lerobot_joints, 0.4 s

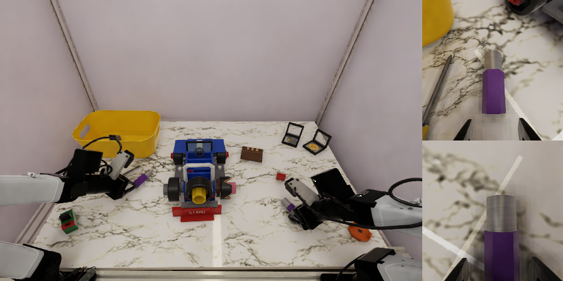R joints 26 60 21 -21 -4 -6, 206 -291 20, 42 27 -87, 53 -85 -1, 55. L joints -14 76 26 3 15 14, 304 287 48, 59 -39 -71, -54 -84 0, 44. Camera -161 -1 647, 76 0 -65, 0 -100 1
{"right_j1.pos": 25.8, "right_j2.pos": 59.6, "right_j3.pos": 20.5, "right_j4.pos": -21.4, "right_j5.pos": -4.1, "right_j6.pos": -5.7, "right_grip.pos": 59, "left_j1.pos": -14.1, "left_j2.pos": 76.0, "left_j3.pos": 26.1, "left_j4.pos": 3.1, "left_j5.pos": 14.8, "left_j6.pos": 13.7, "left_grip.pos": 46}

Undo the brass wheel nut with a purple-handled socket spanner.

{"right_j1.pos": 25.7, "right_j2.pos": 59.9, "right_j3.pos": 19.9, "right_j4.pos": -20.7, "right_j5.pos": -3.5, "right_j6.pos": -5.8, "right_grip.pos": 59, "left_j1.pos": -14.1, "left_j2.pos": 76.0, "left_j3.pos": 26.1, "left_j4.pos": 3.1, "left_j5.pos": 14.8, "left_j6.pos": 13.7, "left_grip.pos": 46}
